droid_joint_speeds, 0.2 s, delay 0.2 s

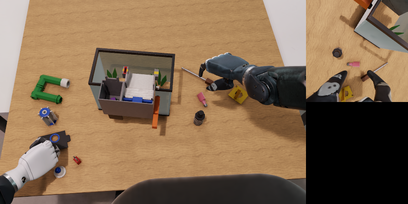R joints -112 -44 137 -5 52 6 -20, 517 -131 196, 8 24 -97, 90 40 17, 33, tips 11 91 174, 12 142 182, -3 97 122, -22 100 124, -41 101 123. L joints -16 75 -45 -18 94 -5 4, 390 340 62, 73 24 -64, 25 -96 -8, 32, tips -10 94 175, -10 144 186, 4 98 123, 23 100 124, 41 103 123. Camera 109 34 886, 45 -2 -89, -5 -100 0

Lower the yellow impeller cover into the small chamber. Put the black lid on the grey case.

[0.16, -0.10, -0.01, 0.21, -0.71, -0.04, 0.22, 0.70, 0.000, 0.000, 0.000, 0.000, 0.000, 0.000, 0.000, 0.000, 0.000, 0.000, 0.000, 0.000, 0.000, 0.000, 0.000, 0.00, 0.00, 0.00, 0.00, 0.00, 0.00, 0.00, 0.69, 0.000, 0.000, 0.000, 0.000, 0.000, 0.000, 0.000, 0.000, 0.000, 0.000, 0.000, 0.000, 0.000, 0.000, 0.000]
